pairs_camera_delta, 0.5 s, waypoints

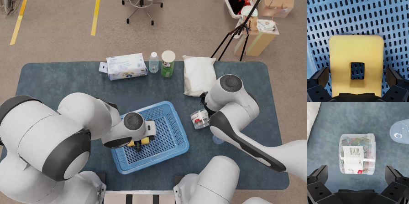R 244 50 1014, -2 34 94, 32 89 -32, 85. L -79 180 1099, -2 34 94, 14 93 -33, 85. Camera 1120, 2 -34 -94

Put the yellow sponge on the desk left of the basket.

R: position x=+0 y=+0 z=+0 rotation rx=+0.0 ry=-0.1 rz=-0.3 grip=+1 | L: position x=+0 y=+0 z=+2 rotation rx=+0.0 ry=+0.2 rz=+0.0 grip=-54
